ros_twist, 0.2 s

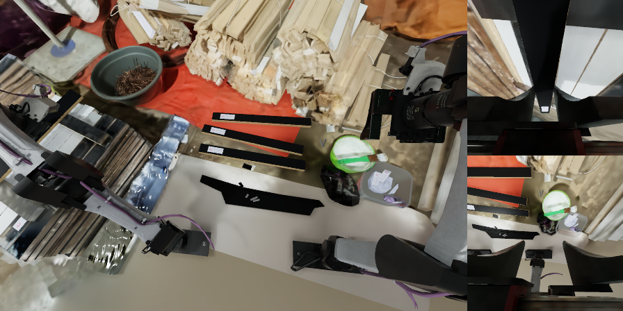R 277 -288 316, 45 -1 -89, -1 -100 0, 87. L 212 681 255, 14 39 -91, -34 -85 -41, 40. Camera 8 20 749, 40 9 -91, 10 -99 -5

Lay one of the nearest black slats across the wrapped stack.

right_twist: {linear: {x: 0.000, y: 0.000, z: 0.000}, angular: {x: 0.00, y: 0.00, z: 0.00}}
right_gripper: {position: 0.087}
left_twist: {linear: {x: 0.005, y: -0.001, z: -0.008}, angular: {x: 0.01, y: 0.01, z: 0.01}}
left_gripper: {position: 0.056}
